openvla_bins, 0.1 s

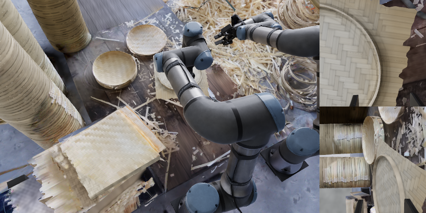R 319 -373 1468, -92 39 7, 25 45 86, 49. L 133 -145 1298, 0 53 85, 22 83 -52, 60. Camera 1216, 0 -53 -85

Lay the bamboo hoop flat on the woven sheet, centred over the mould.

128 128 128 128 128 128 145 128 128 128 128 128 128 175
